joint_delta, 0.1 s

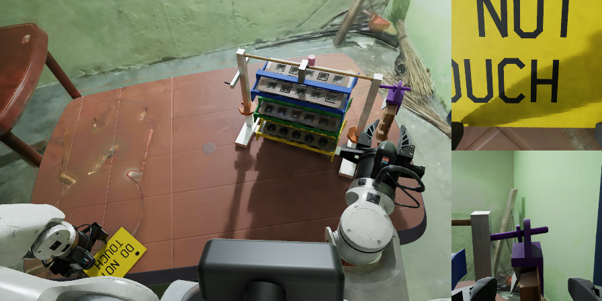R joints 71 91 -105 -144 -6 37 -32, 414 -229 294, 94 -35 -5, -35 -94 0, 45. L joints -77 -30 138 -110 14 -10 -19, 201 505 20, 6 9 -99, -84 55 1, 82. Camera -4 -11 851, 54 17 -82, 9 -99 -14

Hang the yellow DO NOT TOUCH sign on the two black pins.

R500500500500500500500501 L482468509485487488506501
